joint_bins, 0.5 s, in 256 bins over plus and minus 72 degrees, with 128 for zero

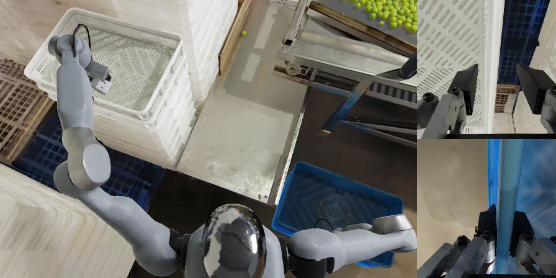R joints -30 23 -91 80 33 -15 4, 58 -510 -104, -3 -12 -99, 93 -37 2, 11. L joints -86 -64 146 -52 -51 -33 84, 547 529 658, 10 26 -96, -95 30 -2, 43. Camera 4 0 1534, 38 9 -92, 3 -100 -8

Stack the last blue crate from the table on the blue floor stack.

128 128 128 128 128 128 128 0 128 128 128 128 128 128 128 115
